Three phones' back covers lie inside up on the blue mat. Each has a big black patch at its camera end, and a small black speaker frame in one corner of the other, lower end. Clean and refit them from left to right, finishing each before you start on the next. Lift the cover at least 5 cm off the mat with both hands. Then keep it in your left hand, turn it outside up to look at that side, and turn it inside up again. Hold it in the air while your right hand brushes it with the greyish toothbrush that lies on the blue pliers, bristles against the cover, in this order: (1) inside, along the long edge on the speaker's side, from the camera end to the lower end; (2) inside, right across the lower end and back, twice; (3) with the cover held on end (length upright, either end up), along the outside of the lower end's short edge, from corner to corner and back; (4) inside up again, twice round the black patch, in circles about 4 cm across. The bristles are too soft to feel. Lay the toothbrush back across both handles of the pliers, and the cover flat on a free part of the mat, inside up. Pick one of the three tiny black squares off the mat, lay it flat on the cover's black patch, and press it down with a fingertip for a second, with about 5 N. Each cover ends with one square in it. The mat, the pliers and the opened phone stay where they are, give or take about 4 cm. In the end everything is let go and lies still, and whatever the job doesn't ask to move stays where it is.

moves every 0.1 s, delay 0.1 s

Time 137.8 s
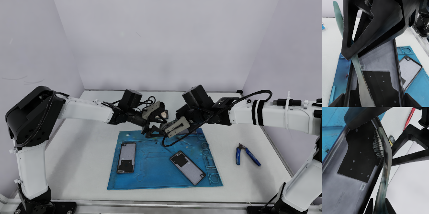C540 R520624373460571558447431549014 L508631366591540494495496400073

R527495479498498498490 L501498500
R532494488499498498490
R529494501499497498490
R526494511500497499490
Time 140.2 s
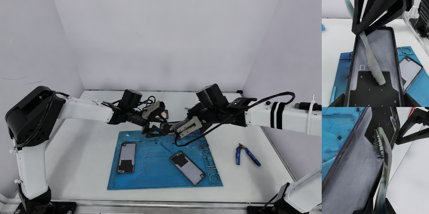C540 R531622372460571558448430550014 L508631366592540494495497400073

R497500511496496495490
R505483507498497496490
R513466502500499498490
R515467498
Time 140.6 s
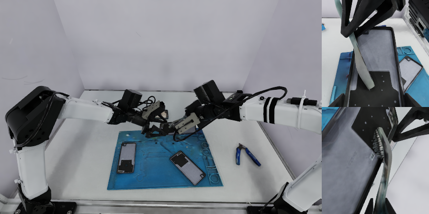C540 R530622376461573556446433551014 L508631366591540494495497400073

R510471497
R506476497502497501490
R504482498501497501490
R503483499501497501490
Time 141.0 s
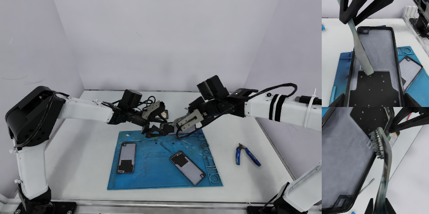C540 R533618376463574556446434552014 L508631366591540494495497400073

R502482499502497501490
R500483500503497502490
R500487498502498501490
R500494499
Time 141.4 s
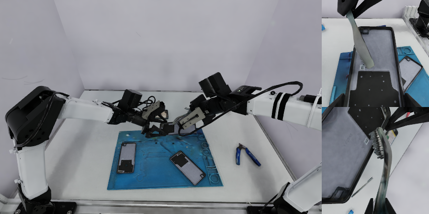C540 R533615376461573556446433550014 L508631366591540494495497400073

hold
R500503500
R500503500
R500503500
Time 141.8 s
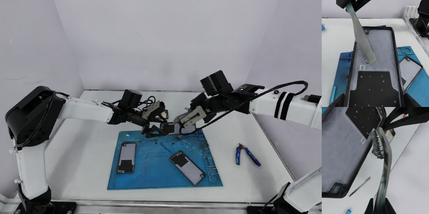C540 R533613375460573556445432549014 L508631366592540494495497400073

R500503501
R500503501
R500503501
R500503501
R500503501
R500503501
R513499494497498499490
R526497488495496498490
R538493482492495498490
R533491480494494498490
R534494483495499500490
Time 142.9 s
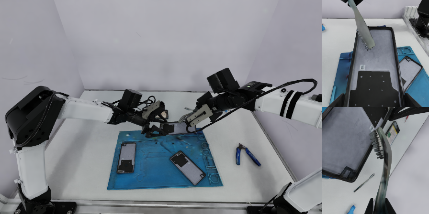C540 R541611375461575554445435552014 L508631366592540494495497400073

R535500488495503501490
R536505492495506501490
R537518487490509501490 L497506495499494501490
R532529480485509502490 L494511491498487502490
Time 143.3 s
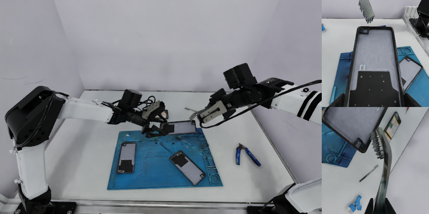C540 R552608374463575555449434555014 L508630366592540494495497400073

R526534476483508502490 L492515489498484502490
R527538474481510503490 L494515488498481503490
R528538473480511504490 L497514492499478502490
R527536473481511505490 L496513496500478502490
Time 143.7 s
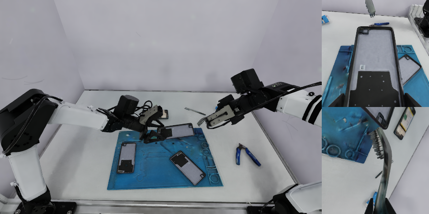C540 R561615371467581548454442567014 L506633361591542503506494400073

R527537473480511505490 L494513497500476502490
R526537472480511505490 L493512499500475501490
R524536472480510505490 L493512499500476501490
R525537471480511505490 L492512498500476501490
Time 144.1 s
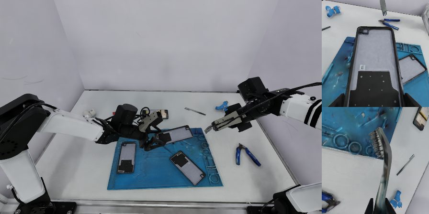C540 R570624366470587539464452580014 L504637357587546518524493403073

R524537470479511506490 L492512499501475501490
R522537470480510506490 L490512499501475501490
R522538469479510506490 L489512498500474501490
R522540469478510506490 L488511499500473501490
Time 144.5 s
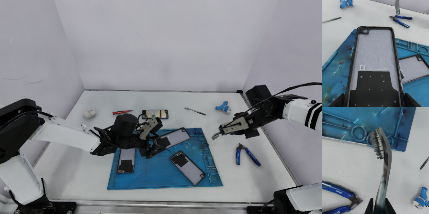C540 R579633362471591530476463590014 L503640353581548532541493409073

R521540469477509506490 L488510500501474501490
R522541468477509506490 L486512500501474502490
R521541467477509506490 L485514500501473502490
R519539467478508505490 L483515499500474502490
